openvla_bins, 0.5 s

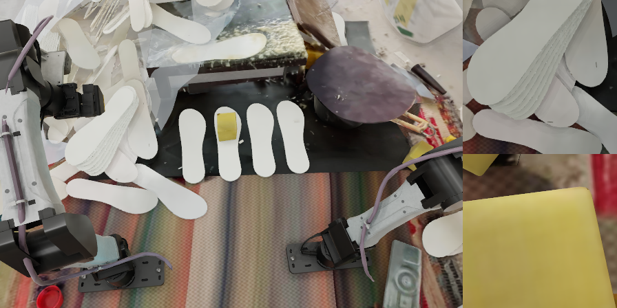R 564 89 920, -10 12 99, 99 4 9, 59. L -333 -95 731, -3 5 100, 99 -11 3, 93. Camera 893, -1 -51 -86

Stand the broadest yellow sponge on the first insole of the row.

89 115 105 129 129 126 152 128 128 128 128 128 128 255
